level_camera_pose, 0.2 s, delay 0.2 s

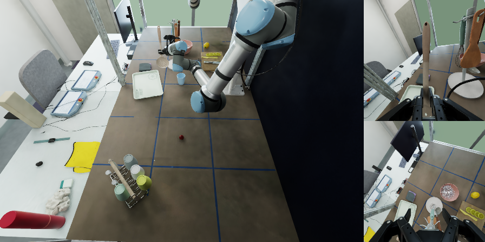R -128 437 1555, -27 96 10, 87 20 44, 88. L -174 703 1190, -53 52 67, 85 29 45, 17. Camera 999, -1 81 58, 100 1 0
R468609639473596510587520544088 L456676548447552567585529545017

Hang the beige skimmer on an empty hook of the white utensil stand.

R469606636471595510589523540088 L459675549446550568584529545000
